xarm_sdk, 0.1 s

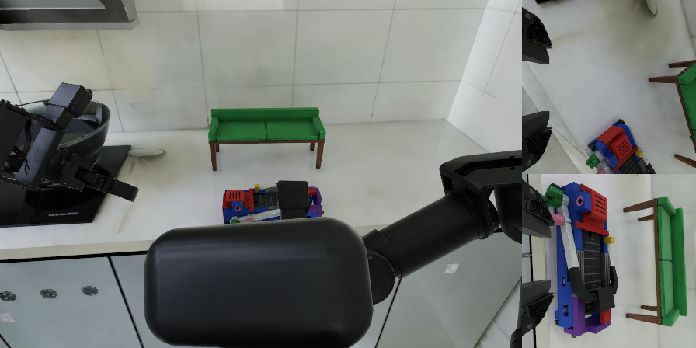R 471 -62 64, 89 0 -45, -2 -100 -5, 50. L 482 262 171, 55 -33 -77, -50 -87 1, 55. Camera -67 20 562, 83 -7 -55, -8 -100 0
right.set_servo_cartesian([470.8, -61.7, 64.1, -174.1, -63.3, -6.6])
right.set_gripper_position(513)
left.set_servo_cartesian([481.7, 261.9, 171.0, 179.3, -39.7, -29.6])
left.set_gripper_position(567)

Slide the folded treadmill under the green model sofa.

right.set_servo_cartesian([472.3, -63.8, 64.7, -177.6, -64.1, -3.3])
right.set_gripper_position(519)
left.set_servo_cartesian([482.9, 272.0, 173.6, 180.1, -39.9, -30.0])
left.set_gripper_position(578)
